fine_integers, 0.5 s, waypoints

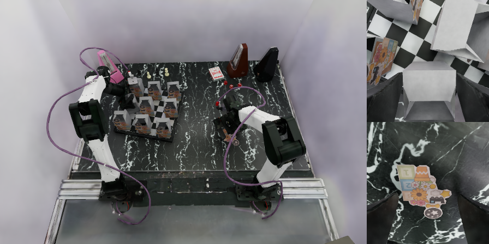R 286 -205 16, 20 10 -97, 41 -91 -1, 88. L 449 291 97, 20 -67 -72, -95 -30 1, 75. Camera -157 -3 956, 48 3 -88, 0 -100 -3
28596,-20459,1558,-30002,-6464,-3361,8774,44862,29107,9680,20643,-15074,8272,7504

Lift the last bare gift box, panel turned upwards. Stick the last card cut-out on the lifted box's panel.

28101,-20669,956,-30153,-6510,-3052,8162,44769,29156,9747,20630,-15075,8307,6190
